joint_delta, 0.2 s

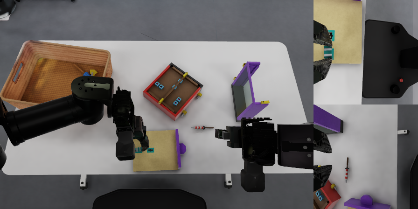R joints -103 -77 120 -135 46 -23 61, 354 -242 157, 34 1 -94, -4 100 0, 25. L joints -65 34 -89 -93 -15 -29 -74, 314 48 50, -27 -14 -95, -9 99 -12, 25. Camera 146 -6 872, 39 -1 -92, 2 -100 2

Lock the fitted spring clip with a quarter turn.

R500500500500500500500501 L473413482648580418434475
